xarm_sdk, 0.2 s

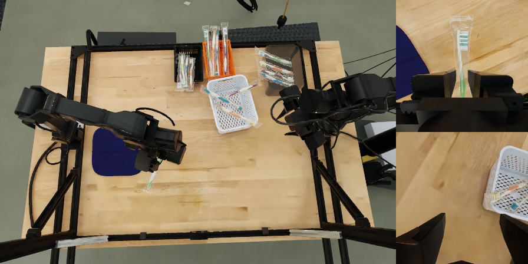R -35 -266 214, -8 49 -87, 90 41 15, 49. L -89 118 123, -9 -16 -98, -36 -92 18, 17. Camera -270 3 1027, 26 -1 -96, -3 -100 0
right.set_servo_cartesian([-35.1, -265.5, 213.7, 170.3, -28.3, 119.4])
right.set_gripper_position(520)
left.set_servo_cartesian([-89.1, 117.8, 122.8, 169.6, 1.4, -21.7])
left.set_gripper_position(183)

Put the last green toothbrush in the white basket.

right.set_servo_cartesian([-34.9, -265.5, 213.5, 170.3, -28.3, 119.4])
right.set_gripper_position(527)
left.set_servo_cartesian([-54.8, 59.3, 145.8, 164.4, 6.6, -7.6])
left.set_gripper_position(0)
